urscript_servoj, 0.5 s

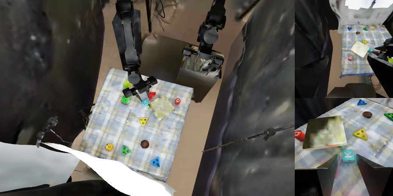R joints 26 126 89 -10 -14 -13, 489 38 53, 49 51 -71, 71 -70 -2, 39. L joints 0 69 73 -45 0 0, 348 254 277, 76 1 -65, 1 -100 0, 86. Camera 853 177 1327, -28 -9 -96, -32 95 0
servoj([0.4564, 2.1915, 1.5464, -0.1695, -0.2428, -0.2284]) # right
rq_move(140) # right
servoj([0.0074, 1.2084, 1.2751, -0.7786, -0.0022, -0.0016]) # left
rq_move(0) # left

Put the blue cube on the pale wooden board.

servoj([0.4493, 2.2311, 1.5516, -0.1221, -0.2704, -0.2486]) # right
rq_move(141) # right
